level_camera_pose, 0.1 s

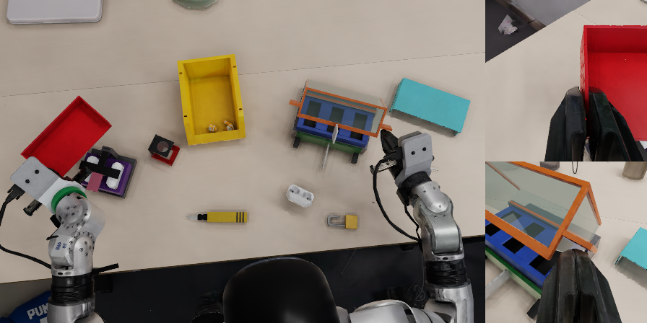R 268 822 279, -31 31 90, 94 -1 33, 0. L -363 808 201, -65 49 58, 65 -4 76, 3. Camera 930, 0 96 26, 100 0 0
R567705320469531590594499533000 L409702300435549558565496576003

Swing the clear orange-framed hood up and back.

R568703322469531590595499532000 L401704296433553552560497580000
